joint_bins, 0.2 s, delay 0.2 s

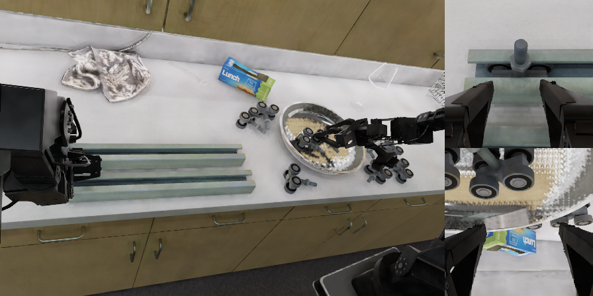R joints -42 40 11 -115 -39 -113, 443 -531 119, 60 23 -77, -32 95 3, 64. L joints -14 44 27 -8 -37 4, 504 180 79, 81 -12 -58, -15 -99 -1, 40. Camera 29 193 710, 51 -46 -73, -37 -88 30

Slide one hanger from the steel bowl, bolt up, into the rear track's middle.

125 131 121 112 128 118 254 128 128 128 128 128 128 156
